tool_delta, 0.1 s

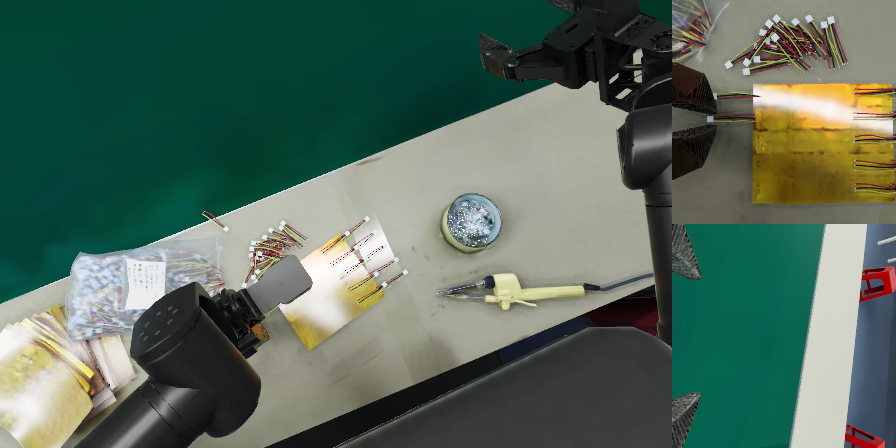R 211 777 409, -50 61 62, 79 1 62, 95. L -124 978 18, 9 99 6, 56 0 -83, 12. Camera 995, 0 99 17, 100 0 0

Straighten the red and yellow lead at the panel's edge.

L500500500500500500509
